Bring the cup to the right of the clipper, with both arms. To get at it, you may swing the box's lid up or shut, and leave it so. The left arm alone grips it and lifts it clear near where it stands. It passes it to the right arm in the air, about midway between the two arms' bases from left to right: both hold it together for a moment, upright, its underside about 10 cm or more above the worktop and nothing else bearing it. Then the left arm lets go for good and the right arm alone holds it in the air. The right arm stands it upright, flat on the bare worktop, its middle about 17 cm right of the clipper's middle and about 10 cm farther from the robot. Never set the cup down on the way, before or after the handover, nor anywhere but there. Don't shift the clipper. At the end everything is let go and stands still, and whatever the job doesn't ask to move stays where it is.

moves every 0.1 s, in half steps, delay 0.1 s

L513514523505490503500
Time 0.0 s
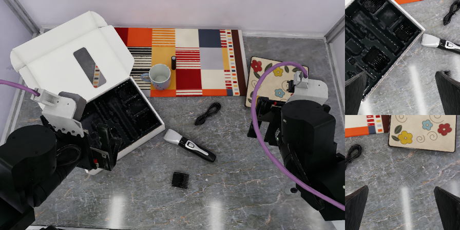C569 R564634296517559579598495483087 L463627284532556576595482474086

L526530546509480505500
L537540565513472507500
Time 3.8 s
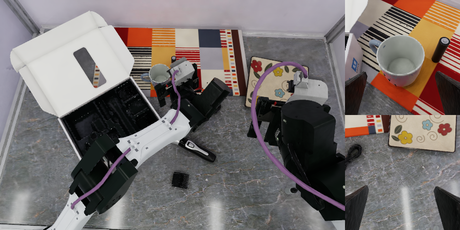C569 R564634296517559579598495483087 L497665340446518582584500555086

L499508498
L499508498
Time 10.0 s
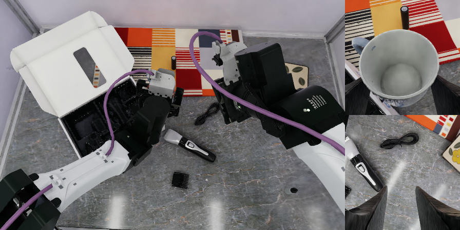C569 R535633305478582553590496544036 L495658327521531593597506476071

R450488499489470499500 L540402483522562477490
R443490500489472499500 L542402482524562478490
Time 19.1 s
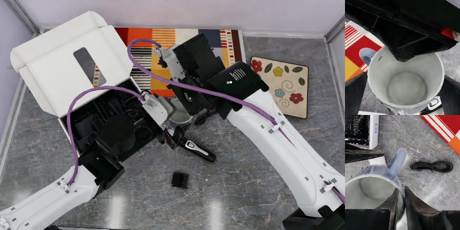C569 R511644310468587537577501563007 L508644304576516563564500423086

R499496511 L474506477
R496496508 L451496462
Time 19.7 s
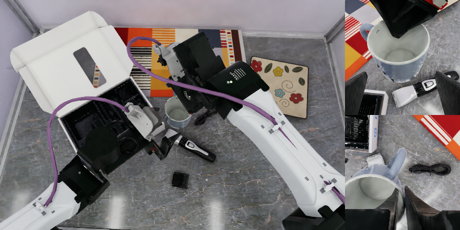C569 R510644311468586539578500563007 L500641297576517563564500423086

R544514498500490497493 L429500444487490513500
R542514492497490497493 L441504458489490512500
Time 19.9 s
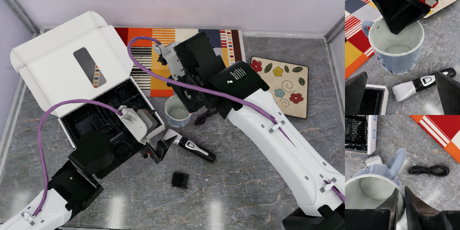C569 R511644312468586540577500563007 L497639293575518563564500423086

R560508488499484498493 L440504461486486514500
R570494485503478503493 L436516462479482519500
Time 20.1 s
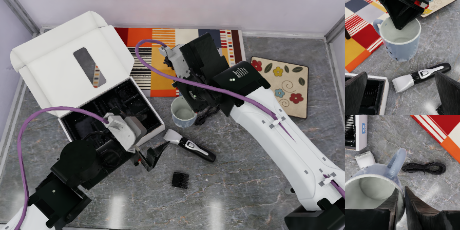C569 R515648313470588538577499564007 L492635289574517564565500424086

R587496481504474505493 L427514454475478523500
R573488482505478503493 L441500462483482517500
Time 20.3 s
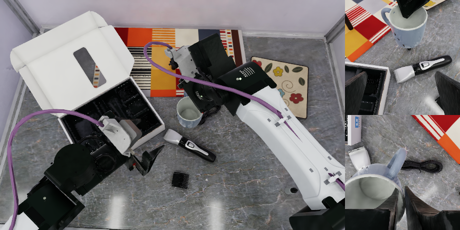C569 R520650313469588536575499566007 L488636286571524566568500427086

R569488483507474505493 L464494480489486512500
R563494483507470505493 L485504497491492508500
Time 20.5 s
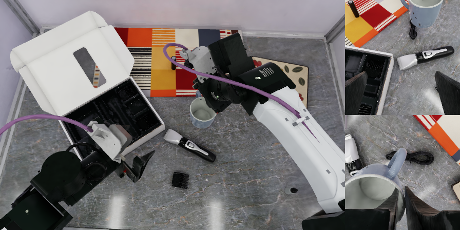C569 R528650314469588536574498567007 L483635283567528569572500430086

R574504477504466505493 L496512501492496506500
R561502477501472504493 L500504503
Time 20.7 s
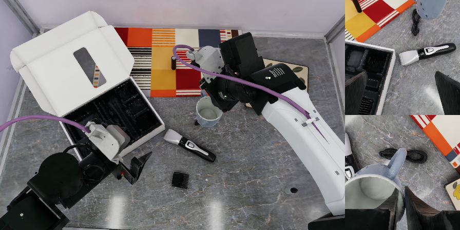C569 R532651314466587536570498571007 L482636283565531569573500432086

R565504479503474503493 L501494504
R561508477504472505493 L504490505
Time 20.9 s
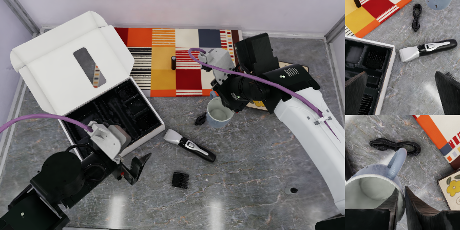C569 R539652315466587535568497573007 L481637283564533569573499432086

R569518470501470504493 L504488505
R553510470499474506493 L503492503
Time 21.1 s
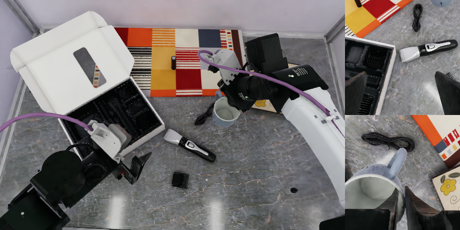C569 R543654315464587533564497576007 L481637283564533569574499432086

R552520476501478504493 L503496500
R546532474502480506493
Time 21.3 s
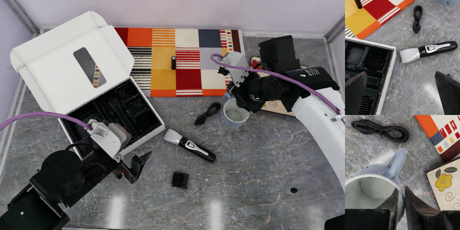C569 R550656315464587533562497578007 L481636283564533570574499432086

R550548470499480506493
R536536471498484507493
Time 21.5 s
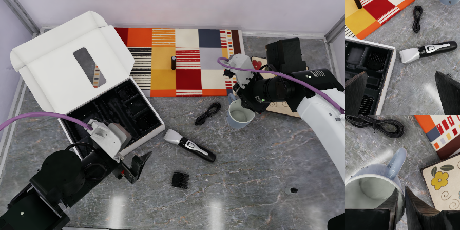C569 R554659315463587532560496580007 L482636283564533569574499432086

R530538486501486507493
R516544495502486509493
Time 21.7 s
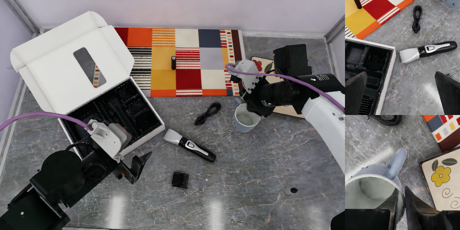C569 R559663315463588531559496580007 L482636283564533569574499432086

R505552491499486508493
R500560487495488509493
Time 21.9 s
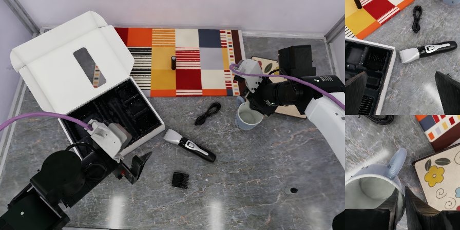C569 R561664316462587533558494581007 L482636283564533569574499432086

R500564490493490508493
R496562488491492508493
